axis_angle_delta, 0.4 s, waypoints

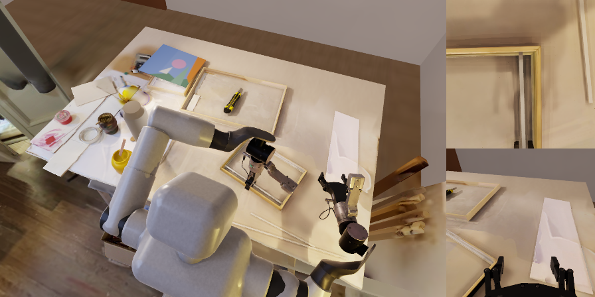R 463 -325 109, 91 28 -29, 29 -96 -2, 71. L 372 -49 20, 0 1 -100, -97 26 0, 13. Camera -94 -120 985, 50 21 -84, 38 -92 -1

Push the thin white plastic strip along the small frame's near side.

left position: 1.8 -0.6 0.6; rotation: 0.00 0.27 -0.96 0.4; gripper: 1.2
